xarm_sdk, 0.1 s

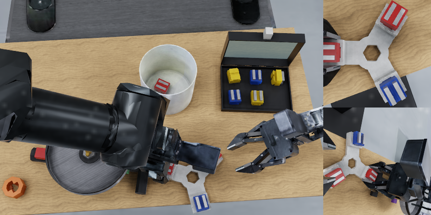R 330 -197 86, -19 80 -57, 97 23 0, 44. L 331 -38 33, -7 -16 -98, -94 35 0, 40. Camera 121 -14 895, 39 -3 -92, -7 -100 0
right.set_servo_cartesian([329.6, -197.0, 86.1, 180.0, -55.1, 103.1])
right.set_gripper_position(350)
left.set_servo_cartesian([330.7, -37.6, 33.1, 179.8, -10.2, -110.5])
left.set_gripper_position(318)

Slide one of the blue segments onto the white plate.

right.set_servo_cartesian([329.4, -196.9, 86.0, 179.9, -55.0, 103.1])
right.set_gripper_position(354)
left.set_servo_cartesian([338.9, -42.7, 33.4, 179.9, -10.2, -119.8])
left.set_gripper_position(4)
